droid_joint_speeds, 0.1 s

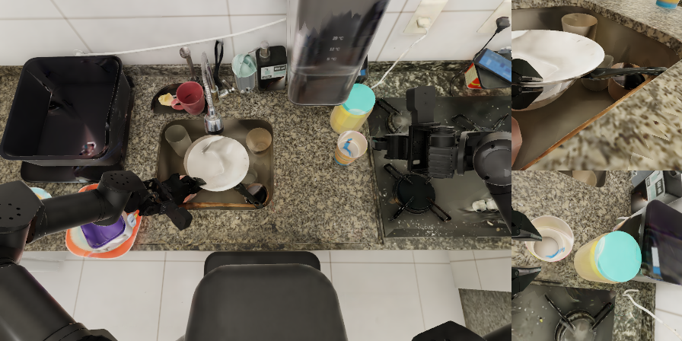R joints -35 -65 28 -105 -117 64 -44, 485 -304 315, 49 19 -85, 16 -98 -13, 29. L joints 97 126 39 -92 -4 -9 11, 432 203 101, 42 -61 -67, -57 40 -72, 4. Camera 150 -1 1048, 33 3 -94, 1 -100 -2

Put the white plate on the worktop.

[0.00, 0.00, 0.00, 0.00, 0.00, 0.00, 0.00, 0.72, -0.11, -0.11, 0.00, -0.13, -0.04, 0.01, -0.09, 1.00]
